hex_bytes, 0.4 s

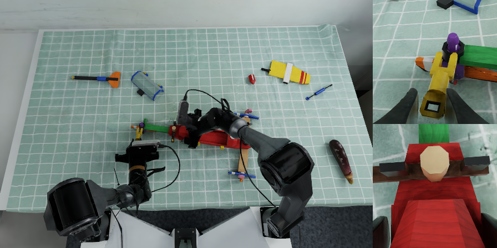R -2 885 301, -48 88 7, 16 0 99, 66. L -175 866 259, -16 50 85, 98 15 10, 19. Camera 928, 0 93 36, 100 0 0

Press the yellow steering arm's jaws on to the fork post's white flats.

803801801800800800900800800800800800800F15
